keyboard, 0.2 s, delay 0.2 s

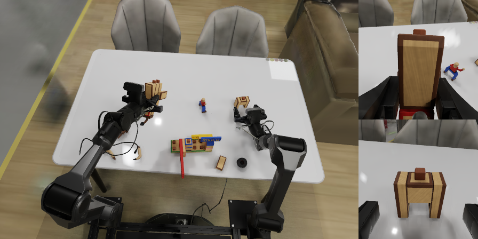R 335 912 599, -14 25 96, 99 1 14, 87. L -111 685 508, 36 48 80, 93 -7 -37, 31. Camera 960, 0 86 51, 100 0 0

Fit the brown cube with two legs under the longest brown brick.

R> a2 f2 w8 L> x31
